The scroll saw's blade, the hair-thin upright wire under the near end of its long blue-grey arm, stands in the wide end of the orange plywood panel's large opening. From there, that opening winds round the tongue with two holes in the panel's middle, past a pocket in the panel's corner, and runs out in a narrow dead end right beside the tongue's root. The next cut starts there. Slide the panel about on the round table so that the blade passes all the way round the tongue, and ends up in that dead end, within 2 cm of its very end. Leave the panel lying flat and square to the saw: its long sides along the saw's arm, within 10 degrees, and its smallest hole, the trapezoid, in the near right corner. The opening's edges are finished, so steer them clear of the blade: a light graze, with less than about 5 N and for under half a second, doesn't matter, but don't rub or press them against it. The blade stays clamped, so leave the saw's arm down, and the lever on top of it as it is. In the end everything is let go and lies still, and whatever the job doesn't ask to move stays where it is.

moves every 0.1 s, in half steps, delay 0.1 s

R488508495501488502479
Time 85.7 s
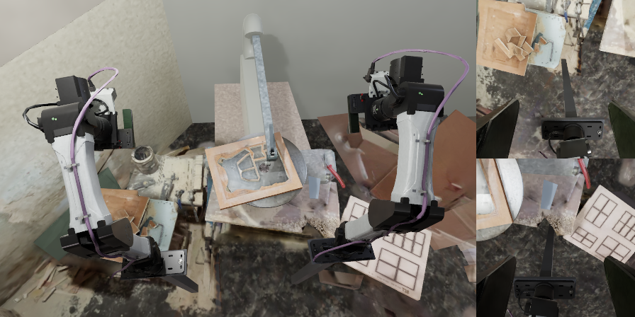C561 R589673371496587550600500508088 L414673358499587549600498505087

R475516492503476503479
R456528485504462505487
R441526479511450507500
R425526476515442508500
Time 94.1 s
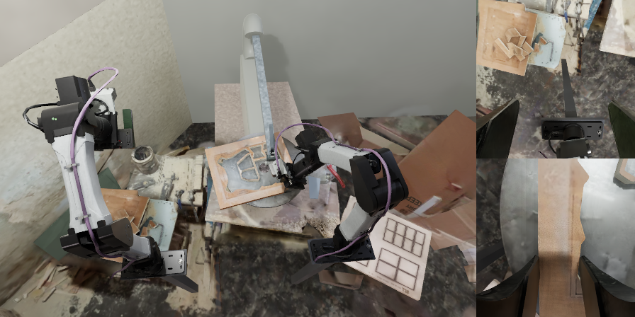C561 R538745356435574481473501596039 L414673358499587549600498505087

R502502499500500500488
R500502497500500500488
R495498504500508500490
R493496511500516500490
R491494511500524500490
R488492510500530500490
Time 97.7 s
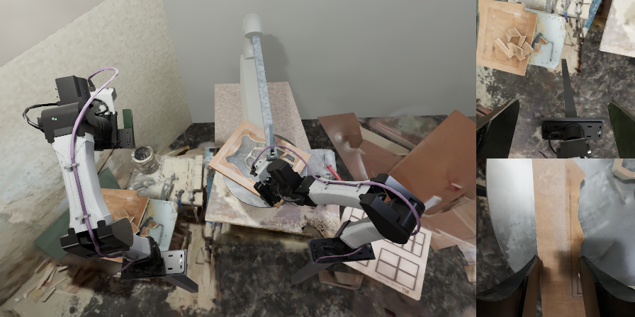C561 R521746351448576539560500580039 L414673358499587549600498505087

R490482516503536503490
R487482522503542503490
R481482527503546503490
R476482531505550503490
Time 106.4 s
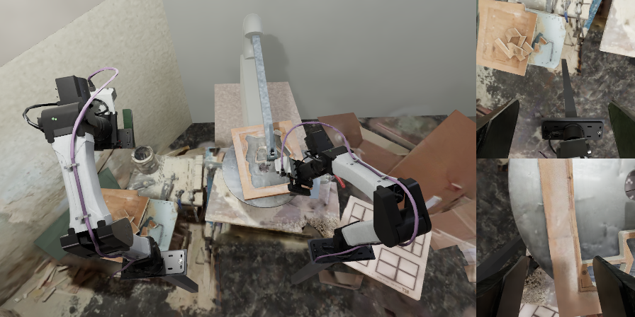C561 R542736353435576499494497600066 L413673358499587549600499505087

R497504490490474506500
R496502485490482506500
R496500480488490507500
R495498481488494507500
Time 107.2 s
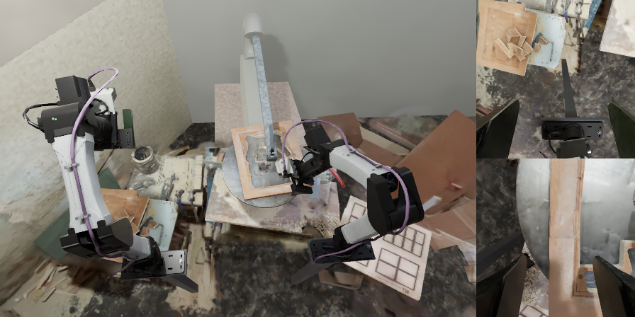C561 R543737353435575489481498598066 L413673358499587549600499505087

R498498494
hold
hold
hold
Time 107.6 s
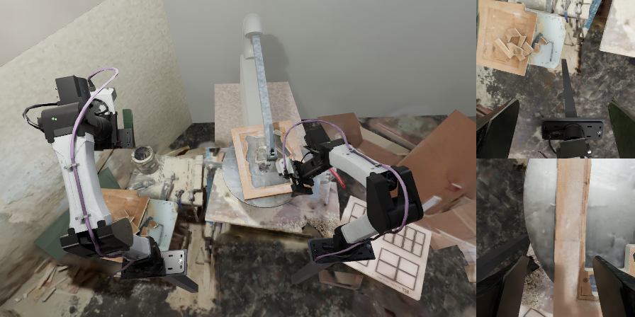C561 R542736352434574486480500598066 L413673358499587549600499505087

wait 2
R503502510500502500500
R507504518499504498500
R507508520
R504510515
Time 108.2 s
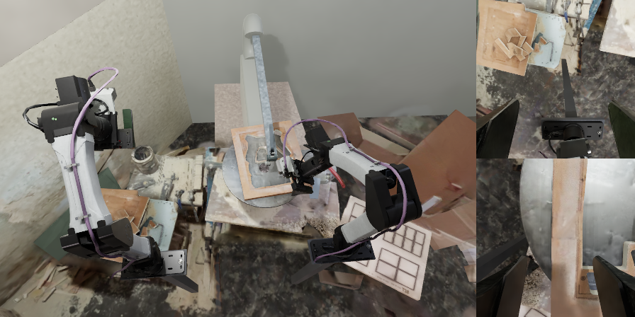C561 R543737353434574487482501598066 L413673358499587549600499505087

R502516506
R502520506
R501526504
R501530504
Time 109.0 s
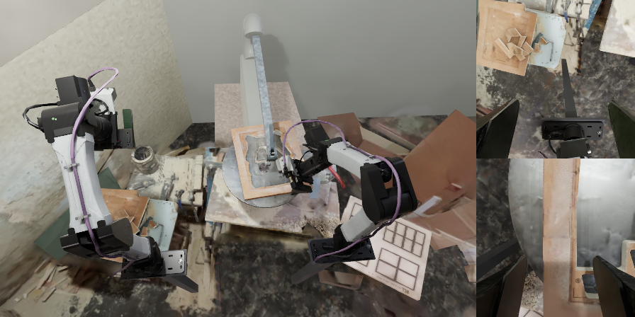C561 R543741355434574487482502598066 L413673358499587549600499505087

R500530497
R499532498
R500528497
R500522494
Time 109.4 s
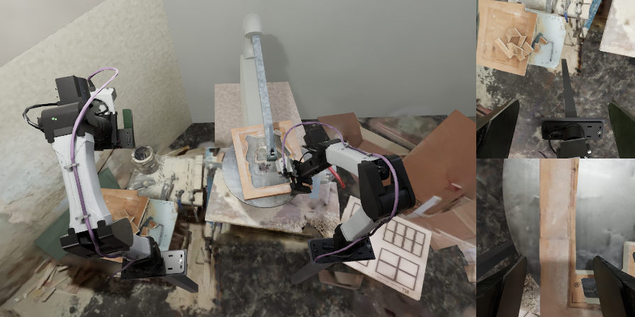C561 R543743356434574487482502598066 L413673358499587549600499505087

R500516494
R502514493
R502514490
R502514490
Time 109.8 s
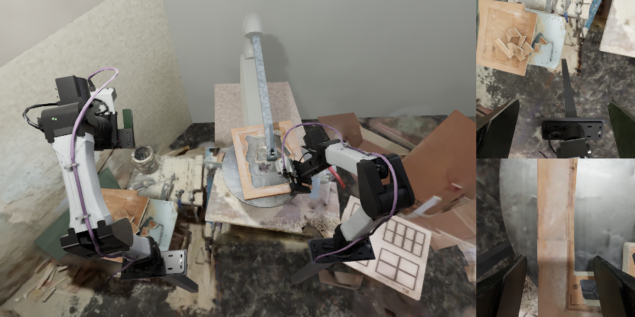C561 R543744356434574487482501598066 L413673358499587549600499505087

R502512493
R500506497
hold
hold
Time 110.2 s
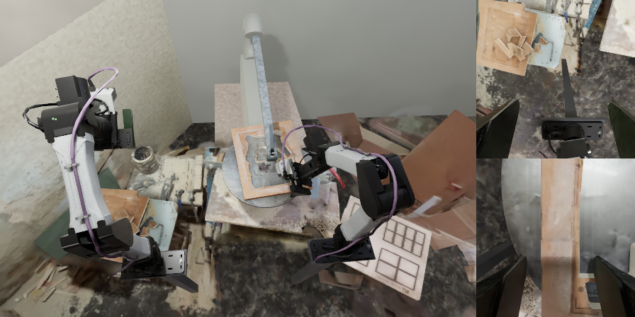C561 R543746355434574487482501598066 L413673358499587549600499505087

R500500500500502500460
R500500500500502500460
R502500499500502500472
R502500499499502498486
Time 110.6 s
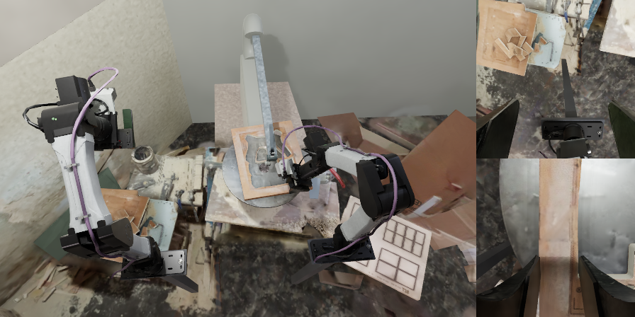C561 R543746355434574488482500598037 L413673358499587549600499505087

R502500499499502498486
R502500499499502498485
R507498496499500498490
R513498497
R520498493
R529498491
R541498487
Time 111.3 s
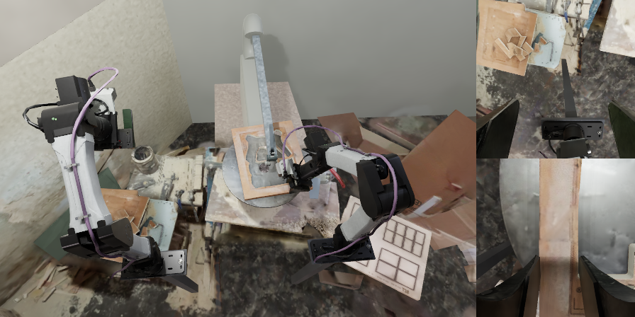C561 R544746355433573488482500598037 L413673358499587549600499505087

R547498479499502498490
R550498469
R549498462498500494490
R543498458496498493490
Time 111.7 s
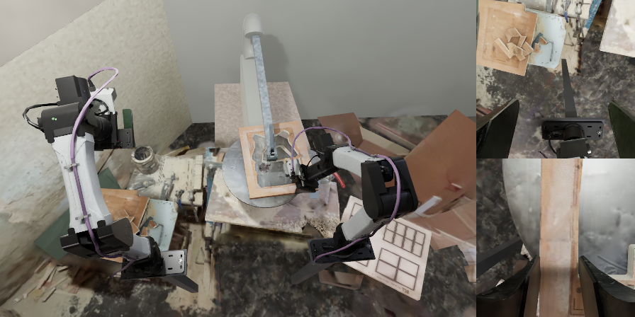C561 R549746354431572491485499599037 L413673358499587549600499505087

R540498454495498494490
R535496452495496494490
R530494449494496492490
R523494449492496494490
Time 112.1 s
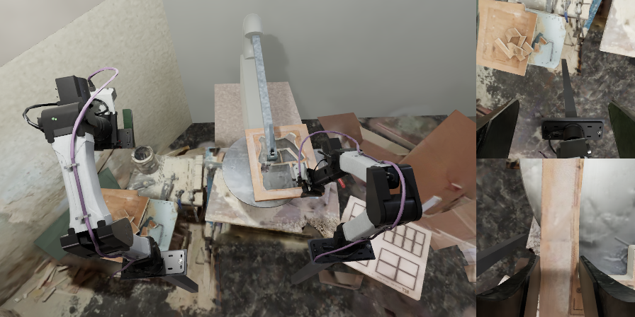C561 R554746351431572492487498599037 L413673358499587549600499505087

R519492448493496495490
R517492449493496495490
R514490449492498496490
R509490448492498496490
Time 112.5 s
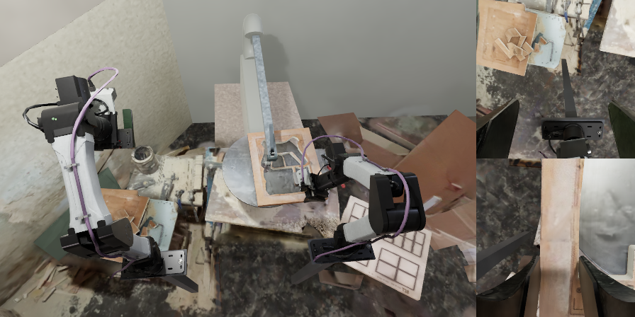C561 R556745346432573492487499599037 L413673358499587549600499505087

R506490448492500496490
R500490448492500496490
R496488449492502496490
R493488451493502498490
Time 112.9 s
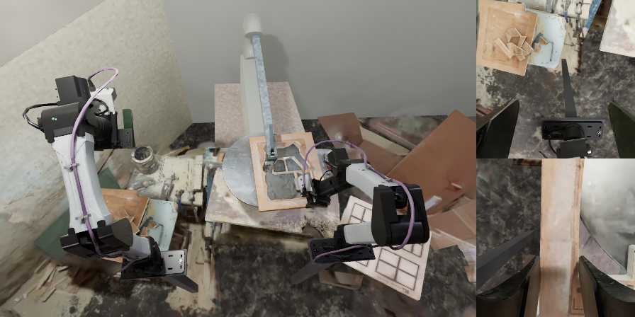C561 R556745340433574492488499599037 L413673358499587549600499505087

R489488452493502498490
R487490456493502498490
R485492458493502498490
R485494460
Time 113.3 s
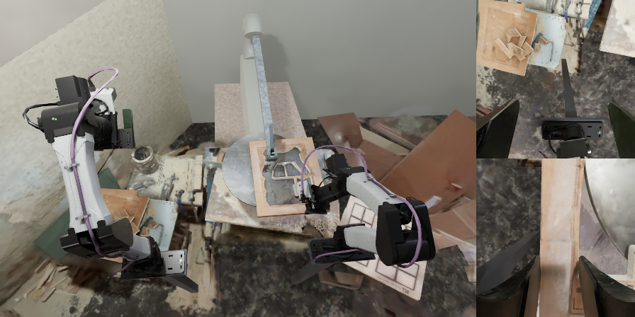C561 R555744334433574493489500599037 L413673358499587549600499505087

R483494462
R482494466497502500490
R481494471
R479496478
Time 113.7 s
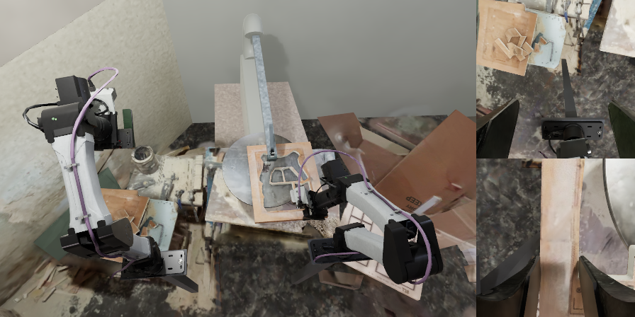C561 R552744329434574492490501599037 L413673358499587549600499505087

R477494485500504500490
R474494488
R475494489
R474494493501504502490
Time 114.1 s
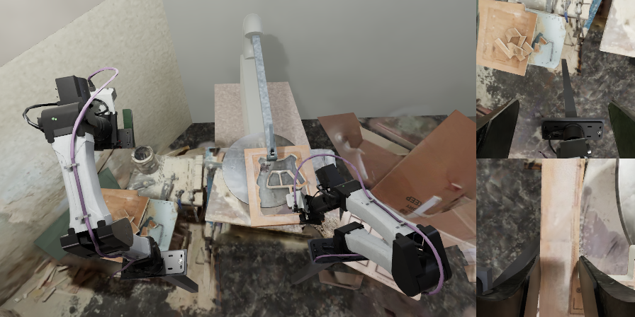C561 R549744325434575492490502599037 L413673358499587549600499505087

R472494498
R470492499
R469492500503504503490
R467490501504504505490
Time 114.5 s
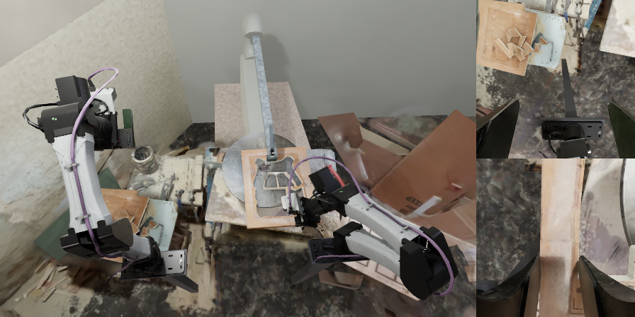C561 R545744324434575492491502600037 L413673358499587549600499505087

R466492500504504505490
R463490502504504505490
R460488502504504505490
R457488505505504506490
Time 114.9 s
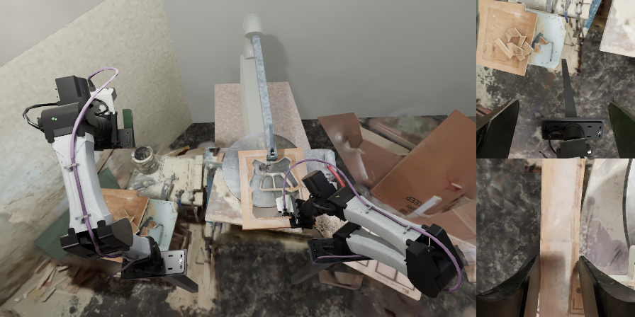C561 R541745323435576493492502600037 L413673358499587549600499505087

R455488506505504506490
R452488509506504508490
R448486512508504509490
R456484516508502509490
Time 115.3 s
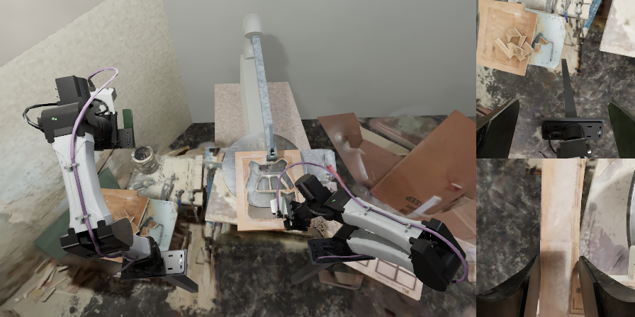C561 R537745321435576494493502600037 L413673358499587549600499505087

R457484518508502509490
R459482516506502510490
R458482512505500509490
R462480511505500509490
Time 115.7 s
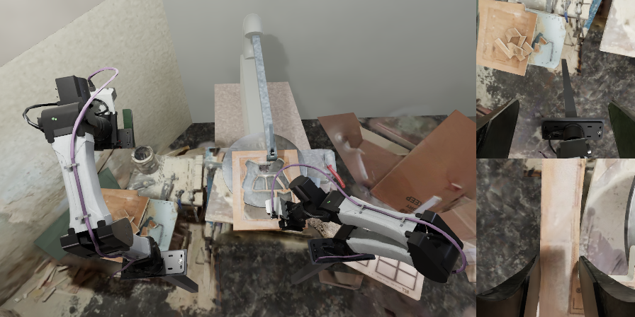C561 R534746322435576495494501600037 L413673358499587549600499505087

R463480505504498507490
R463482502501496507490
R462482501501494507490
R460480502502492509490
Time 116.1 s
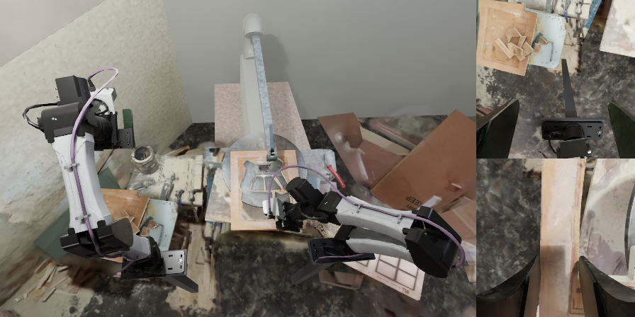C561 R532746321435576496495501600037 L413673358499587549600499505087

R464480504504492507490
R470480504504494507490
R473480505504494507490
R477480504504494507490
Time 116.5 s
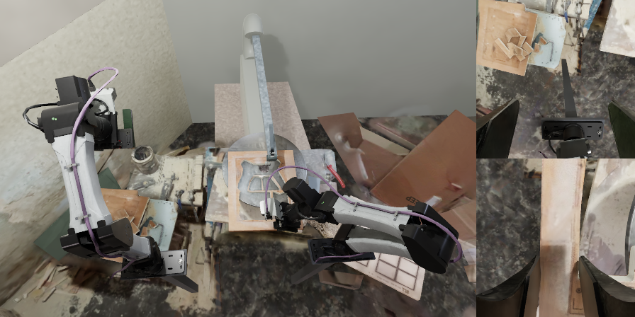C561 R530746321436576495494502600037 L413673358499587549600499505087

R477482504502494506490
R477482504502494506490
R480482504502494506490
R484484503502496509490
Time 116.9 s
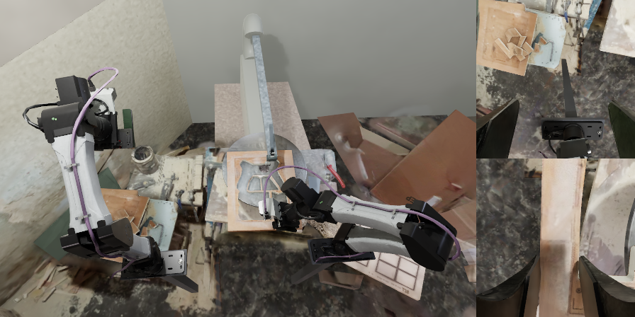C561 R529746321436577494493502600037 L413673358499587549600499505087

R487484503502496509490
R487484503504496507490
R487486503502498506490
R488486505502498506490
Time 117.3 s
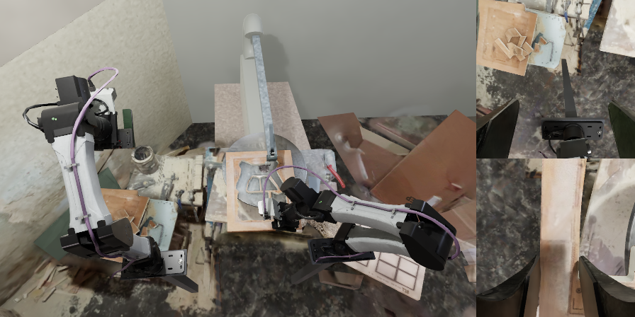C561 R529746321436576493492503600037 L413673358499587549600499505087

R490490506504500505490
R494492508504500505490
R495494509505502503490
R495494509505502503490
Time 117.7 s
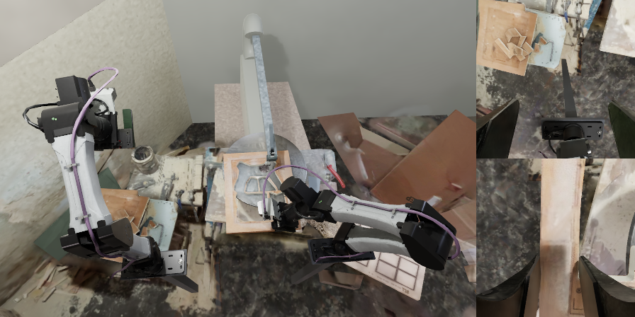C561 R528745320435576492491503600037 L413673358499587549600499505087

R495494509505502503490
R495494509
R496496508
R496496508
R496498508
R498500507
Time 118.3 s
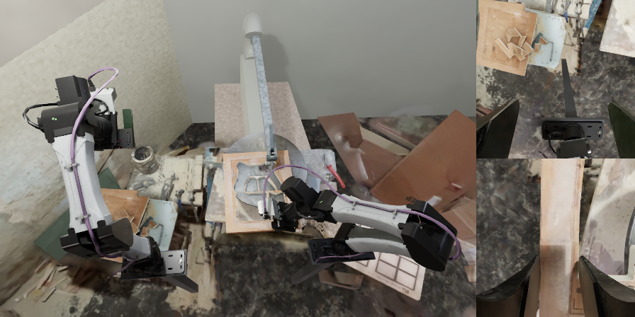C561 R527744320434575492491503600037 L413673358499587549600499505087

R498500507
R498500507
R500502506
R500502506
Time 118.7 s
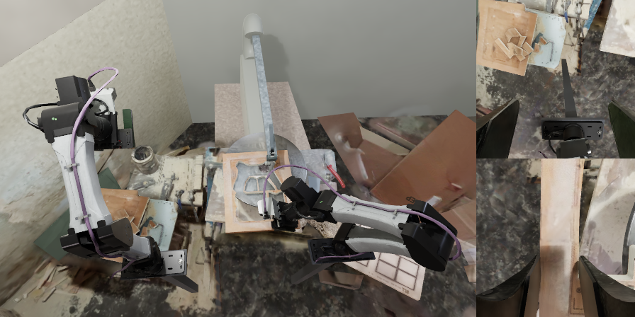C561 R527744321434575493491502600037 L413673358499587549600499505087

R501502504
R501502504
R503502503
hold
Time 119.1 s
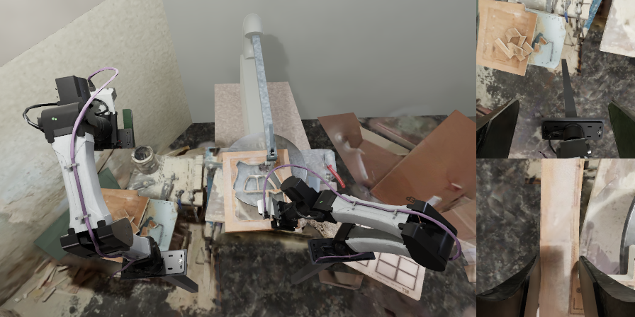C561 R527744321434575494492501600037 L413673358499587549600499505087

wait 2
R497502500500498500490
R493500501501496502490
R488500505501494502490
R486502509500492500490
R484502516500492500490
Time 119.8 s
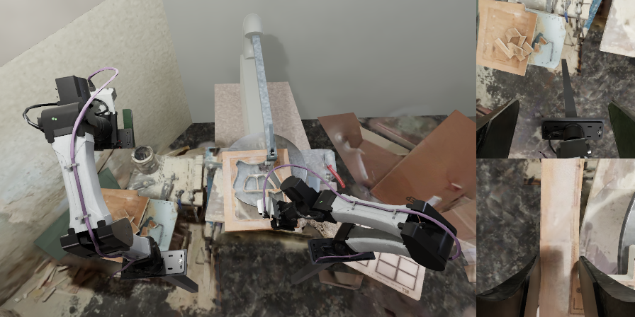C561 R527744322434575494492501600037 L413673358499587549600499505087

R480496522501492502490
R479494525500494503490
R479494525498494504490
R480494522498494504490
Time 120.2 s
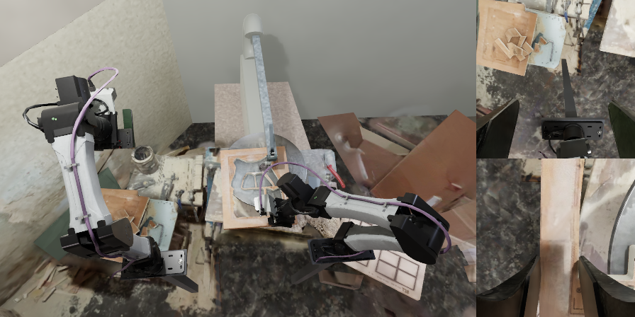C561 R525745325435576494491500600037 L413673358499587549600499505087

R480492522498494504490
R478494521498494504490
R480494522498494504490
R483494514498494504490
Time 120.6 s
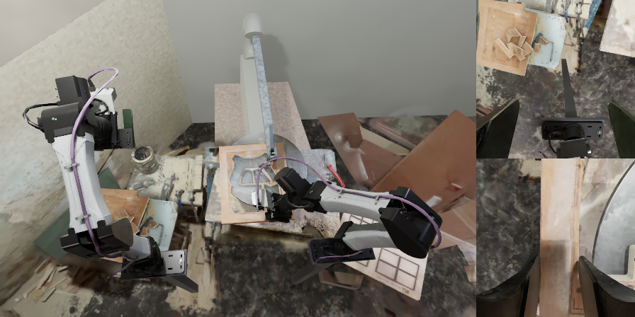C561 R523745329435576494492500600037 L413673358499587549600499505087

R483494511498494504490
R483494511498494504490
R483496511497494503490
R483496514495496504490
